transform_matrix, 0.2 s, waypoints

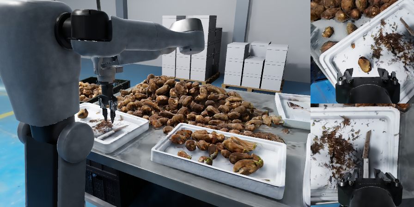R 246 -52 88, 0 1 -100, -10 -100 -1, 38. L 305 204 110, 24 -24 -94, -68 -73 1, 68. Camera -513 -703 530, 82 45 -35, 48 -88 0
right matrix: 0.995 -0.098 0.000 0.246 -0.098 -0.995 0.006 -0.052 0.000 -0.006 -1.000 0.088; gripper: 0.038
left matrix: 0.688 -0.683 0.244 0.305 -0.641 -0.730 -0.236 0.204 0.340 0.006 -0.940 0.110; gripper: 0.068

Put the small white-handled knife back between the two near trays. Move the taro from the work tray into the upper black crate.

right matrix: 0.995 -0.099 -0.001 0.245 -0.099 -0.995 0.008 -0.051 -0.002 -0.008 -1.000 0.075
left matrix: 0.744 -0.613 0.267 0.307 -0.573 -0.790 -0.215 0.201 0.343 0.007 -0.939 0.102; gripper: 0.070
